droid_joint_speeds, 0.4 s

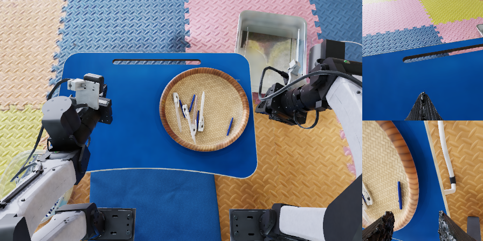R joints -10 90 63 -61 -22 8, 283 -216 94, 10 37 -93, -29 -88 -38, 42. L joints 5 73 16 32 14 9, 345 211 98, 89 -19 -41, -22 -97 -3, 0. Camera 56 -4 722, 31 1 -95, 1 -100 -1

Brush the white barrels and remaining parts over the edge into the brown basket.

[0.00, 0.00, 0.00, 0.00, 0.00, 0.00, 0.54, 0.00, 0.00, 0.00, 0.00, 0.00, 0.00, 1.00]
